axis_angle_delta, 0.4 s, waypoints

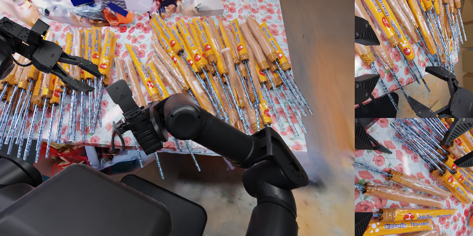R 329 168 164, 33 50 -80, 85 -52 2, 102. L 361 338 218, 15 -73 -67, -98 -21 0, 52. Camera 147 -73 753, 36 16 -92, 41 -91 0

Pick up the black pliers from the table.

right position: -9.6 6.9 -11.5; rotation: 0.45 -0.28 -0.85 16.0; gripper: 7.5
left position: 0.0 0.0 -0.1; gripper: 5.3
